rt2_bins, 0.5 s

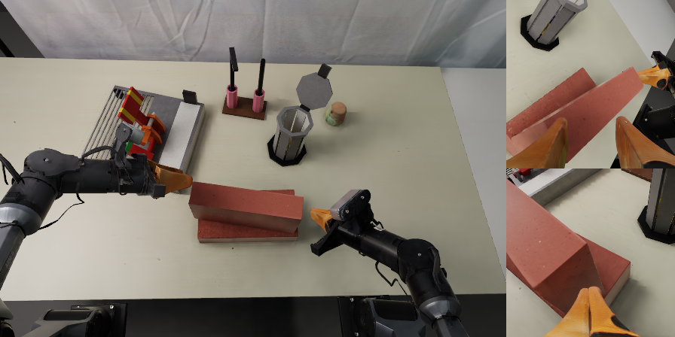R 205 -174 153, 55 58 -60, 59 -78 -21, 0. L 256 99 240, 17 -85 -50, -57 -50 65, 38. Camera 0 1 847, 41 -6 -91, -3 -100 5

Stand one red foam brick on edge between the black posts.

0 128 127 128 128 130 130 255 121 101 130 152 90 71 114
